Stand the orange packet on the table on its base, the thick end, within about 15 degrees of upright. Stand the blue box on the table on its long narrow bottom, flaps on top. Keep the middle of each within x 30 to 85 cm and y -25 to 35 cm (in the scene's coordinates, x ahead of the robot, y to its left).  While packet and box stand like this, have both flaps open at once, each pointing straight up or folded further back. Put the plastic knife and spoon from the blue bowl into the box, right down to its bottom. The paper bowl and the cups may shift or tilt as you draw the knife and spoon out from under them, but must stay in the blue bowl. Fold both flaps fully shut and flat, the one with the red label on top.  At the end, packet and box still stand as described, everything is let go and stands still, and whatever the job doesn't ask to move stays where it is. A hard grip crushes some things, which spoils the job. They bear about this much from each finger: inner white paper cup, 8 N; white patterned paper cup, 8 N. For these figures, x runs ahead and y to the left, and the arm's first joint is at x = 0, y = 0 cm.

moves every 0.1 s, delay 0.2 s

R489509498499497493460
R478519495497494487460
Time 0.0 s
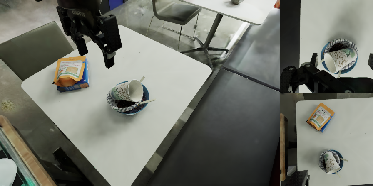C555 R474557307501598482419512558089e378471247

R476519494497494486460
R465520499497494485469
R460517504498495484479
R457518508498494483488
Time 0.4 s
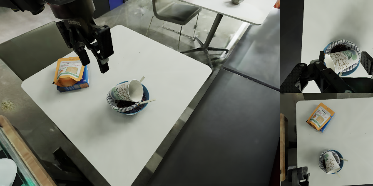C555 R471562307510597479418520553062e375471245

R467513505499496486500
R467513508499496487500
R468513510500496487500
R465514515499496486500
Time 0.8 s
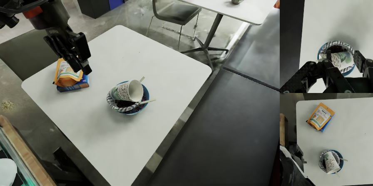C555 R460568310523594477418532548045e367472240

R472511512499497489500
R471511514499497489500
R472511516499497489500
R468513520499497488500
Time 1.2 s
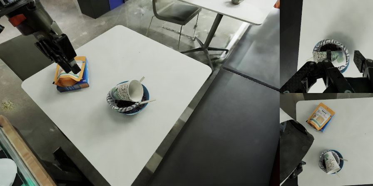C555 R451572315534591476420541544045e363473238

R475510515500497490500
R474510517500497491500
R474511519499497491500
R471513523499497490500
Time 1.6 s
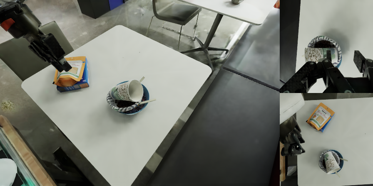C555 R441576320542587476422549540045e361473238

R477512520499498491500
R476514522498498492500
R475514524498498492500
R471515528498497491500
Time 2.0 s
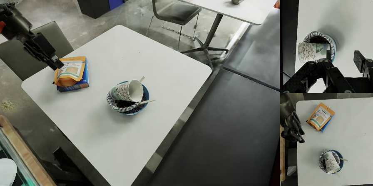C555 R433580326550583476426555537045e360473240

R477511524498498492500
R477511526498498492500
R476510528497499492500
R473512532497499491500
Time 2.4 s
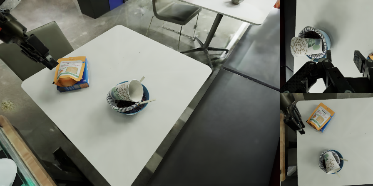C555 R424585332557579478428561534045e362472246

R477509527497499493500
R476511529497499493500
R476512530497499492500
R472514534497499491500
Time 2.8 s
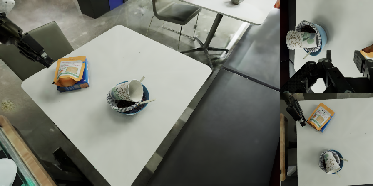C555 R416588339563574478432567531045e366472254

R477512528497499493500
R475515530497499493500
R476515532497499493500
R472517536497499491500
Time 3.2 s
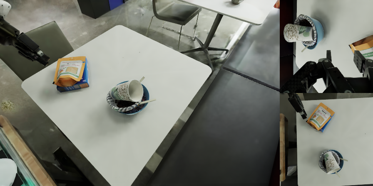C555 R409592346569569478437572527045e372473266

R477515530497500493500
R475517531497500493500
R475519533497500492500
R473519536497499491500
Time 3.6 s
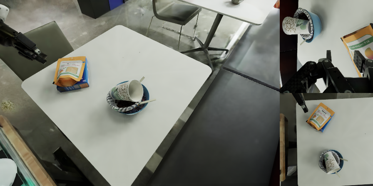C555 R401597354575562478442578523045e379478281

R478517530497499492500
R478520531497499492500
R480521532496499490500
R478523536496499488500
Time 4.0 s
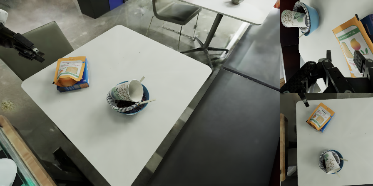C555 R394601361580557479447582520045e381485294

R482519529497499490500
R482523530496499489500
R485524530496499488500
R487524531496498487500
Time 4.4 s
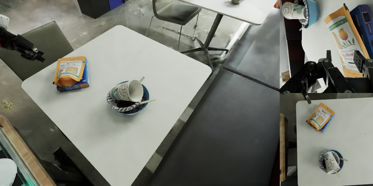C555 R387607369585549480454587515045e379495307

R487523528496499488500
R492522522496499488500
R497519517497499489500
R501515514497499490500
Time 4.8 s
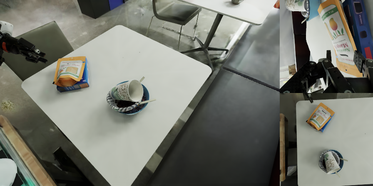C555 R383615376591538482463593509045e374508318

R503511512497499491500
R503507511498499492500
R503505510498499493500
R502504509497499493500
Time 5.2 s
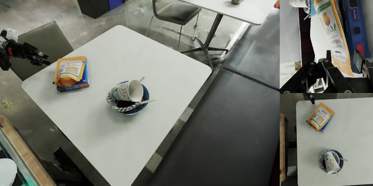C555 R383620378593531482470595507045e370516322

R502504509497498493500
R501503508497498493500
R501501507498499495500
R500499506498499496500
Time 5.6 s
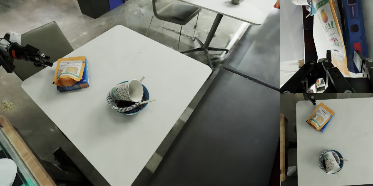C555 R383622379595527483474596505045e368520324

R501496506498500497500
R501494506499500497500
R501494505
R501495505
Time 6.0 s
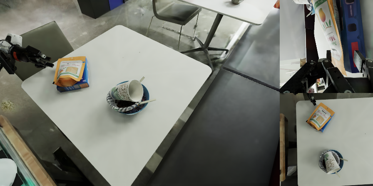C555 R383624380595525484476597505045e367523325

R500496504
R500498502
hold
hold
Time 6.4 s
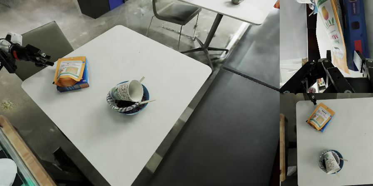C555 R383622381596523483478597504045e366523325

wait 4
R507501496
R513502492
R518502487
R521502483
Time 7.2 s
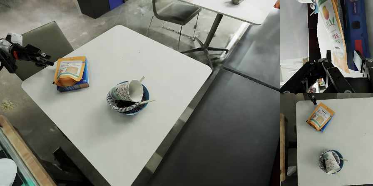C555 R384622381596522483479598504045e366523325

R517501486
R517499488
R516498491502499502500
R516498492503498503500
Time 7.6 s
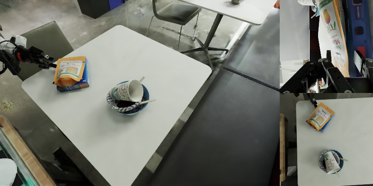C555 R388624378596520481480598502045e368523325

R515498492503498503500
R515499493503498503500
R514499492503498502500
R514500492503499502500
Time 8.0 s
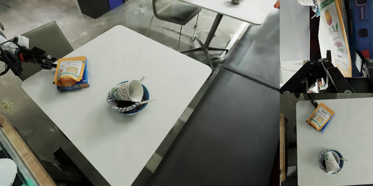C555 R392623378596520481480598501045e370522325

R514502492503499502500
R512502493503499503500
R509503493503499503500
R507503493503499503500
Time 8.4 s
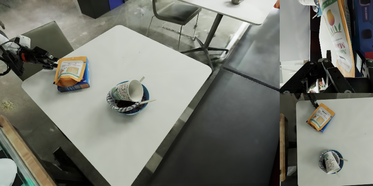C555 R394623377596519481480598501045e371521324

R505503494503498503500
R505503494503498503500
R505503494503499503500
R505503494502499503500
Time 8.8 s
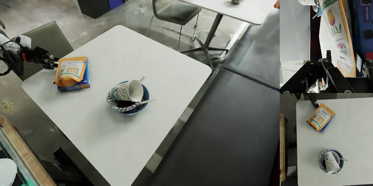C555 R395623377596520482480598502045e372520324

R504503494
R502503495
R500502496
R498502498
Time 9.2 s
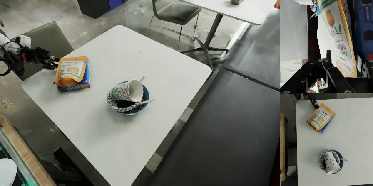C555 R397623376596523483478597504045e373517323

R498502499
R498502499
R498502500
R498502500500501500460
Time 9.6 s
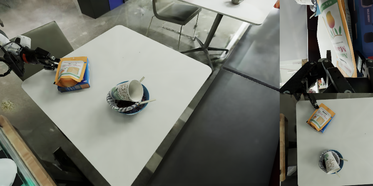C555 R397623376596523484478597504045e373517323

R498502500500501500460
R498501500500501500460
R498499500500501499468
R499493501500501499477
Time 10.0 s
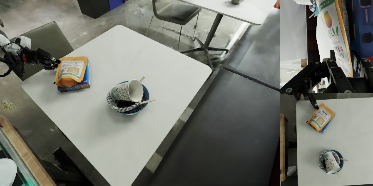C555 R397624375596523484477597503028e373517323

R499489501500501499487
R499478502500501499495
R499466502500501499495
R501458505508501499495
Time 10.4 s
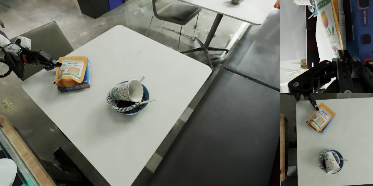C555 R397624375596523483477597503006e373517323

R502452506515502499495
R506453510521502499495
R510456512525502499495
R516462518526502500495
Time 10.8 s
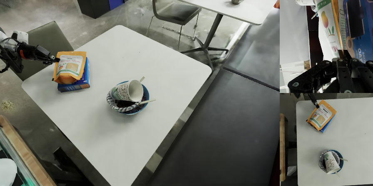C555 R397617378596524483477597512006e373512320

R520466523527502500495
R525469530526502500495
R528471536526501499495
R522477529519500498495
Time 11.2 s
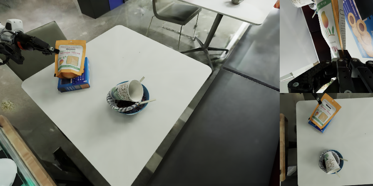C555 R400608383595529486478590538006e375506316

R522480532519500498495
R521481537520500498495
R518483534517500498495
R522482538518501498495
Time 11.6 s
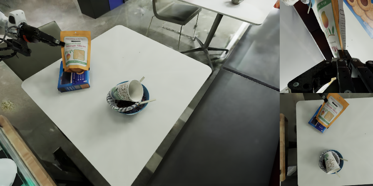C555 R407603391594532490479579557006e377503314

R524483541519501498495
R522486538517500498495
R524488540518501498495
R525491543519501498495
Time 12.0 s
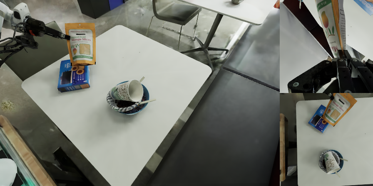C555 R413600400594534494480567571006e378503315

R521494540517501498495
R523495542518501498495
R524496545520502498495
R520496539516501498495
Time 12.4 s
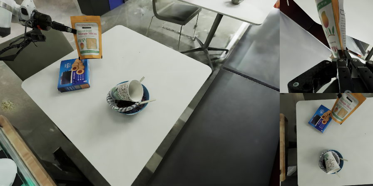C555 R419598410594535499482553583006e380505316

R522498541518501498495
R524499543521502498495
R525500545524502498495
R525502544525502498495
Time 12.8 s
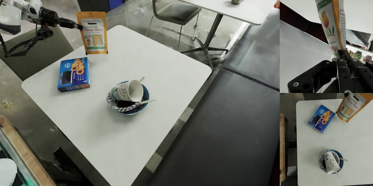C555 R425598419594535503484537592006e382509318

R519501534518502498495
R516503530519502498495
R513503528520502498495
R510502524517501498495
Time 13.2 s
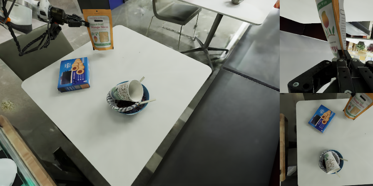C555 R431599428594534507487515598006e383515321

R509503520518501497495
R508504518519501497495
R506503515516501497495
R505503513510500497495
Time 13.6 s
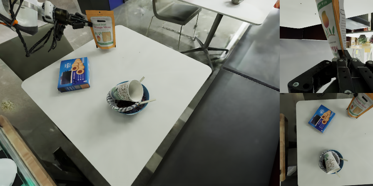C555 R433602433594533511490494599006e384518323

R503503511506499497495
R502502510503498497495
R502503510502498497495
R502503509501498497495
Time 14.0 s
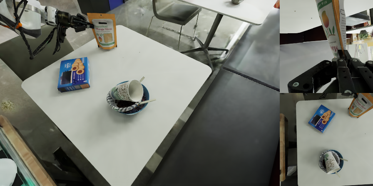C555 R434605434594532512492486599006e384520324

R502501510501498497495
R501500509500498497495
R501500509500498497495
R501499509500498497495
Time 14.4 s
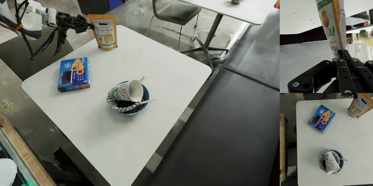C555 R434606434594532513491485599006e384521324

R501499509500498497495
R501499509500498497495
R501499508
R501499506
R500499503
hold
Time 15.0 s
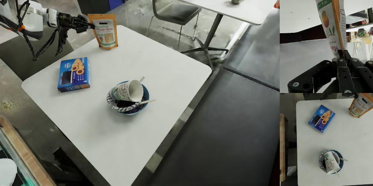C555 R434606436594530514490485598006e384522325

hold
hold
hold
hold
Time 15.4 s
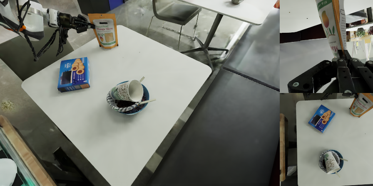C555 R434606436594529515489485598006e383523325

hold
hold
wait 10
R500499499500501500540
R500499499500501500540
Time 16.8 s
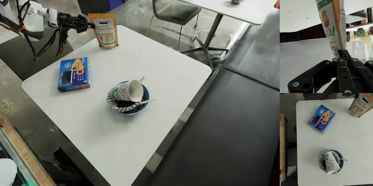C555 R434606436594529515489485598006e383523325

R500499499500501500540
R500499499500501500533
R494498498500501500524
R489497497500501501515
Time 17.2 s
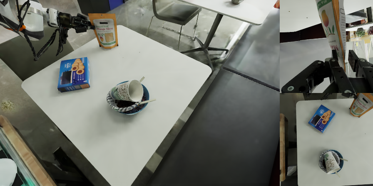C555 R434606437595529515489485598031e383523325

R476494495500500501506
R465491493
R463493490493498501500
R466495487485495500500
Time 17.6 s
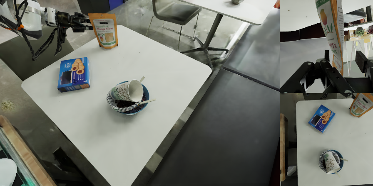C555 R431604437595529515489485598051e382522325

R471499482480492499500
R474502478477491499500
R474505473476491499500
R471507469475490500500
